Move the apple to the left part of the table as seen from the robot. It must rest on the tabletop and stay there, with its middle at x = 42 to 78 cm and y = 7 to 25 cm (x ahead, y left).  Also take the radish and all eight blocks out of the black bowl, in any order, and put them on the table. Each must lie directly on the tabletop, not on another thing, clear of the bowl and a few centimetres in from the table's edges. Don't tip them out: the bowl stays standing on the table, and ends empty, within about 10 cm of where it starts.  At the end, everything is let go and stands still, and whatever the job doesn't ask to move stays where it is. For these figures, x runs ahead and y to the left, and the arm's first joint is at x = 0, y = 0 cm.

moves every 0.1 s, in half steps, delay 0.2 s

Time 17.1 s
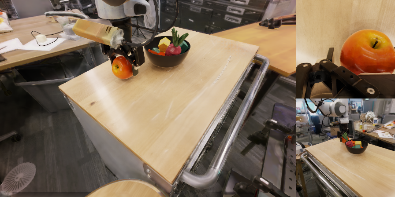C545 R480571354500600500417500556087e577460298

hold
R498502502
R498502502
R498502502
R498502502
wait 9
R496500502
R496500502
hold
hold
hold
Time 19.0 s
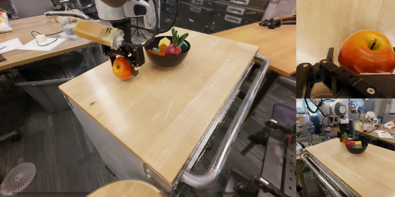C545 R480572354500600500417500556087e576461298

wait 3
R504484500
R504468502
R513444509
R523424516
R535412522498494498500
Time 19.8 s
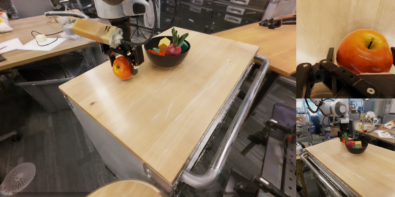C545 R479570354500600500417500556087e577461299

R544406525496488496500
R550408527492480493500
R552412528491474491500
R552418528489468489493
R550420527487464487493
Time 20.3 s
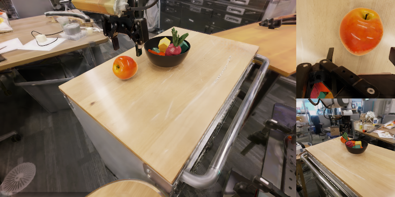C545 R486554361504600497414505551087e581457300

R548424527487462487492
R548428531485460489500
R550434533483460489495
R552442536481458489500
R556462538481458489494
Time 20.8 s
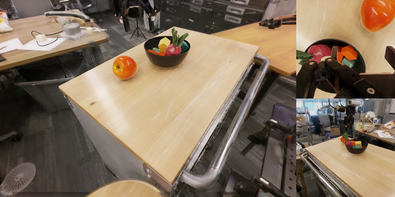C545 R496541366513599491407515533077e583457302

R560478538481458491500
R558512528481462491494
R555536516480464493500
R534536506486472495500
R524544496488476497500
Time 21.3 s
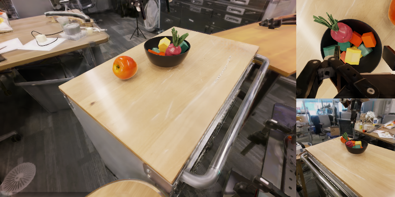C545 R510536373524595482404526507068e584459308

R521544489490480497500
R521544485490480497500
R517536487492484499500
R515532489494488500500
R511528491496490502500
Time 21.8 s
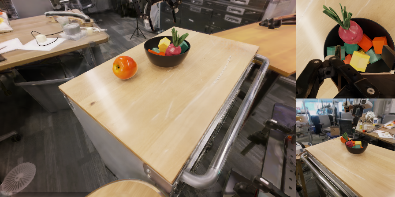C545 R514544373530593479404529495069e583461310

R509526493498490502500
R507526492500490504500
R504524494500492504500
R505524492500494504500
R507522492500494504500
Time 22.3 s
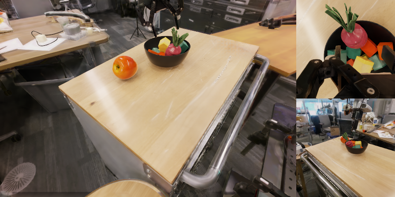C545 R516547372531592478405530492069e583462310

R504518494500494504500
R502512494502494504500
R502508496502494504500
R500506496502494506500
R500504496502494506500
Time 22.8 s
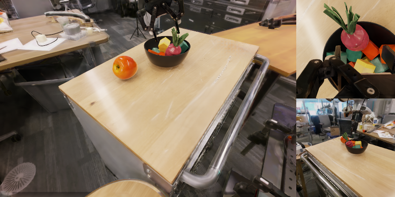C545 R517550371532592477405531492069e583462310

R500502496502496504500
R504500494
R504496494
R504494494
R504494496
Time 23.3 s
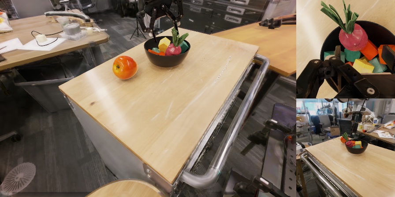C545 R516551371531593478405529490069e584461310

hold
hold
R500504502
R498504502
R498504502
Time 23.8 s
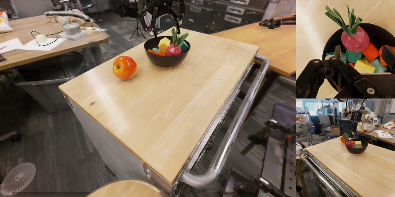C545 R517550370530593479405529490069e585459309

R496502502
R496502502
R502502498501498510500
R508502497505496520500
R515500489504498524500
R523494480503498522500
R520492475499500516500
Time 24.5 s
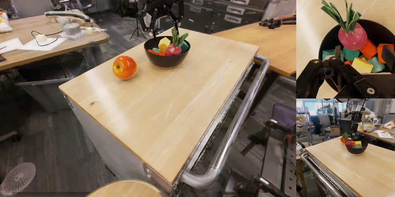C545 R517552372526595482404525489069e586458308

R514496473497502512500
R508506474495502508500
R505516478494502506500
R503522480494502506500
R503522482494504506500
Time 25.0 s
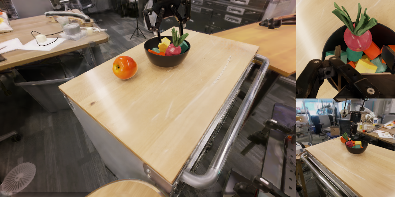C545 R520552370521597484403519488069e592452305

R501522484496504506500
R501520486496504506500
R501518486496504506500
R501516486496504504500
R499514486496504504500
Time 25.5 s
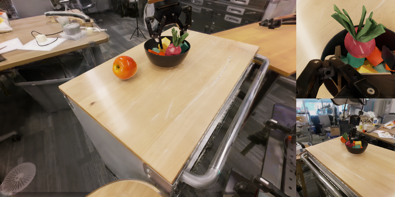C545 R521557369520597484402518488069e592452305

R499514486496504504500
R497510488496504504500
R497510488496504504500
R497508490496504506500
R497504492496504506500
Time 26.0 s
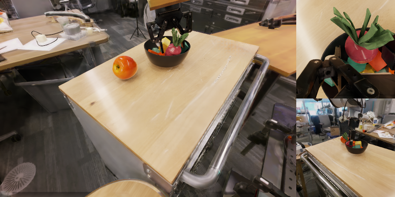C545 R522560368520597484403519488069e592452305

R497502492496504504500
R495498492496504504500
R495498492496504504500
R495498492496504504500
R496498494496502504500
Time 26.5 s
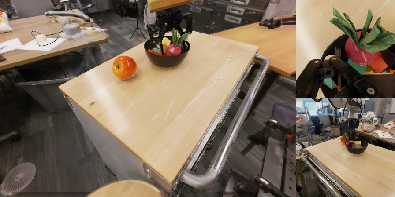C545 R522561368520597484402518488069e592452305

R498498496
hold
hold
hold
hold
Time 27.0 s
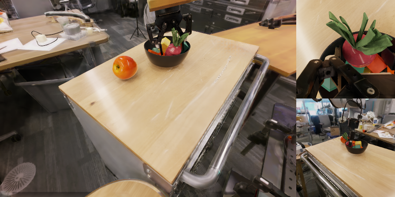C545 R521561367518597482402516489069e592452305

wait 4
R500500500500500500460
R500500500500500500460
R500500500500500500460
R500500500500500500460
R498484500500500500460
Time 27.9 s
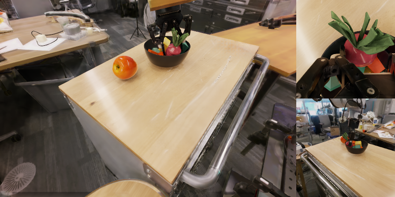C545 R521561367518597482402516488054e592451305

R496468500500500500460
R495442490500500500460
R491422477
R491424459510492507490
R488436443521486515490
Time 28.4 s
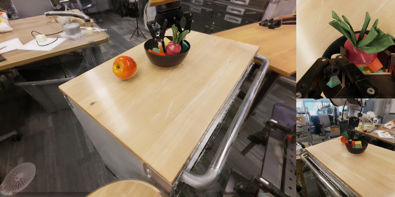C545 R521556366517597482402515488054e595449302

R494460435531480520490
R505480432537476523490
R512496437541474523490
R516504441543474521490
R518512445545474521490
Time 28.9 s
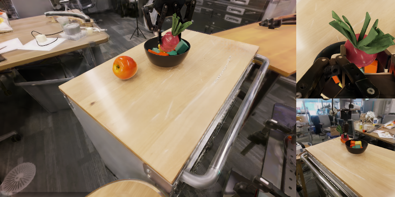C545 R516548357505600498402504478054e604441291

R516516447547474521490
R511524449547474519490
R509530451547476519490
R505544454543478517490
R501552458537480517490
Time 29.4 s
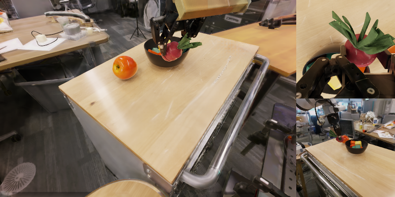C545 R517552349491597523407500464054e614436282

R498542470525486512490
R495538482513492509490
R490532495508496507490
R484532501504498504490
R482530503
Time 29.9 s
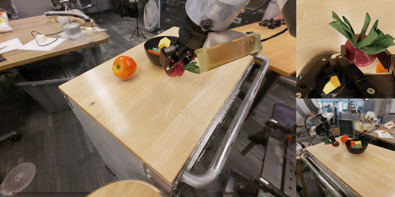C545 R520561341481590540411501454054e616435280

R482530503
R480528505
R480526507
R479526509
R477520510
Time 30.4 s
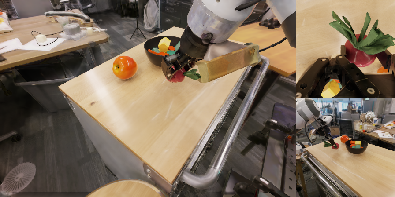C545 R520565341481590540411501454054e614436282

R477520510
R475520512
R475516512
R475512512
R475508514502498502516
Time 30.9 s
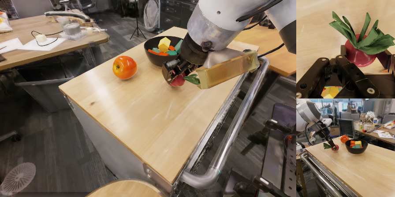C545 R521568340481590540411501454054e613436283

R475506514504498502516
R475506514504498502516
R479506511502500502510
R484508505
R490506501
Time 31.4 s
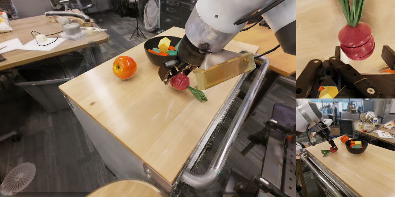C545 R519568341480589541411501454070e611437284

R496502500
hold
R502496498
R504496498
R504496498
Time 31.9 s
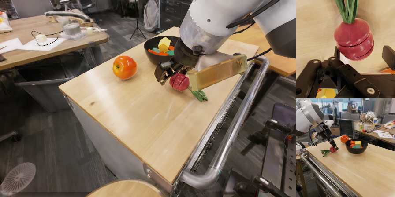C545 R517570342480589540411501454070e609438286

R504496498
R504496498
R504496498
R504496498
R504496498
R504496498
R504496498
R504496498
R504498498
R504500498
R504500498
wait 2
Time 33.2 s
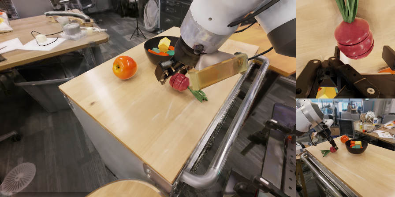C545 R517569342479589541411501454070e610437285

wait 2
R502486500
R504472498
R503454514
R504440528
R505438550499490490500
R506444563497482484500
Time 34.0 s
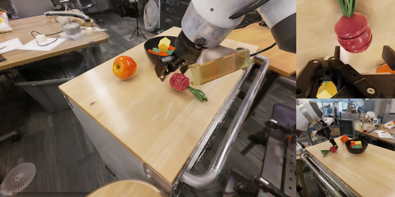C545 R517564343478589540411499454070e612437284

R501454570496472476500
R495464572494464472500
R489474569492460469494
R485480567490458469494
R482488565490458469494
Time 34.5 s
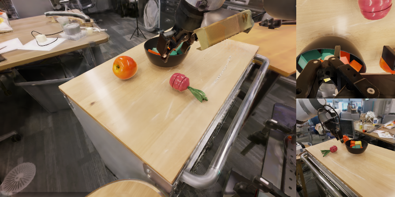C545 R519554354484592536420509441069e615436282

R480496565488456471500
R475500567486456471500
R475504567484456471500
R473504570484456473500
R471506572482456475500
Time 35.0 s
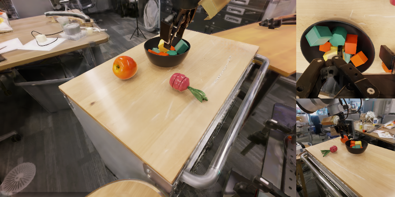C545 R519549365492596528440518422063e612437286

R471512574482458477494
R471516570483464481494
R470520562485470485500
R471522544487478489500
R472526534489484491500
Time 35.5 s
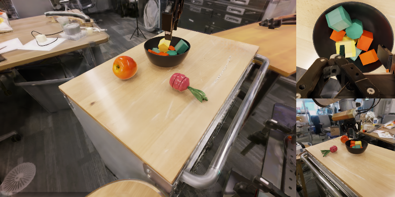C545 R519548376500598520463519409057e606441293

R474528526490488493500
R476528522490490495500
R478526523490490497500
R481524519492492497500
R483526517492494497500
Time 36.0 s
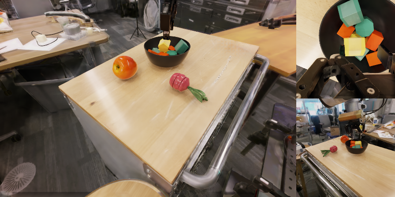C545 R517551381502598518470517406057e602444298

R483528511492496497500
R483526509494498500500
R482522507494498500500
R482516507494498500500
R482514507
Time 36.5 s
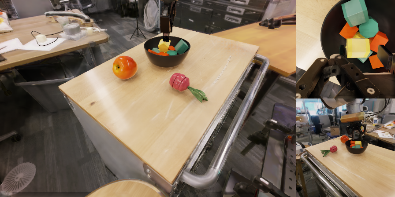C545 R517553382503599517472517406057e600445300

R482512507
R484514505
R486512505
R490510503
R494506502
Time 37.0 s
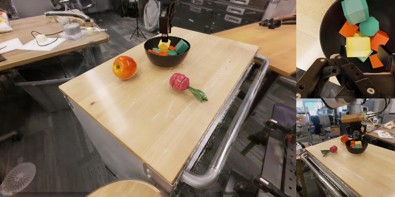C545 R516554383503599515472516405057e599446301

hold
hold
R502496498
R502496496
R502496496
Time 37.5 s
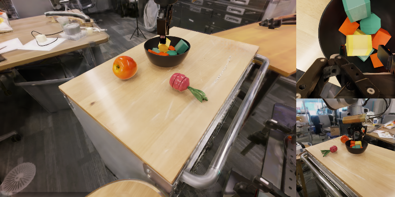C545 R515555384503599514473514405057e598447302

R502496496
R502496496
R502498496
R502498496
R502498496
R502498496
R504498498
R504498498
R504498498
R504500498
R504500498
R504502498
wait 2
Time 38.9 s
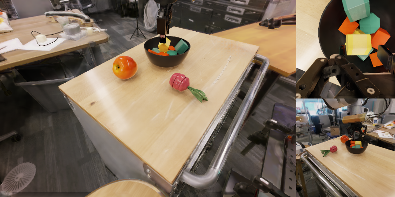C545 R515555383503599514473514405057e598447302

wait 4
R500508504504500502500
R500516504
R500520506506502502500
R500522506
R497522508
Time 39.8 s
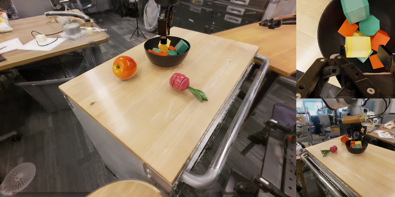C545 R516556383503599514473514405057e598447302

R495522510
R493522510
R493524512
R491526513
R491524515
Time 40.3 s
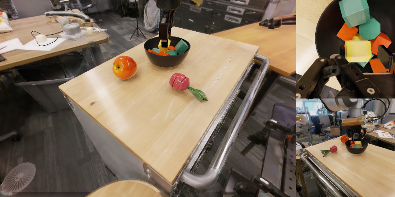C545 R516559382502599514472514405057e598447302

R489520515
R489516513
R489514513
R491512513
R493508512
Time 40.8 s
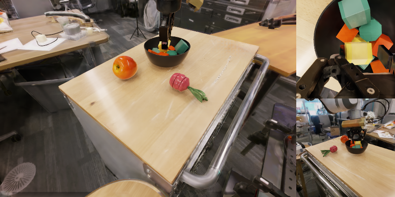C545 R516561383502599515472515405057e598447302

R493502510
R495498508
R496496504
R498496502
hold
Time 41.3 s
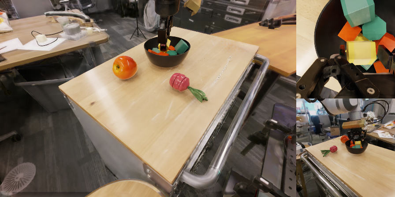C545 R515562384502599517472517405057e597448303

hold
R504500498
R504500498
R504500498
R502500496
R502500496
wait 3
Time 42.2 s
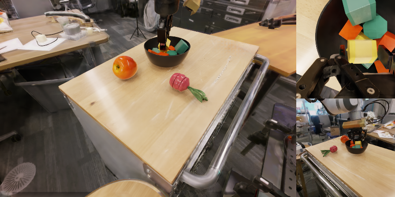C545 R515562384502599517472517405057e597448303

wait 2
R500500500500500500460
R500500500500500500460
R500500500500500500460
R500500500500500500460
R502484500500500500460
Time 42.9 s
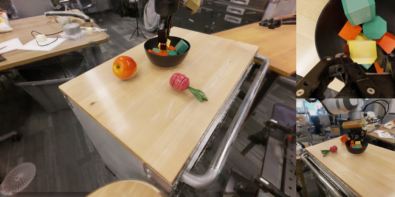C545 R515562384502599517472517405041e597448303

R502468498500500500460
R512444503500500500460
R520424505
R537416513498494500490
R553418520496490500490
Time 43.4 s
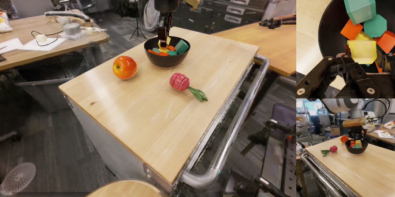C545 R515558385503599517471517406041e597448303

R566430529492484501490
R572444533488480501490
R576460533486476503490
R574472535484472503490
R572490535484470505490
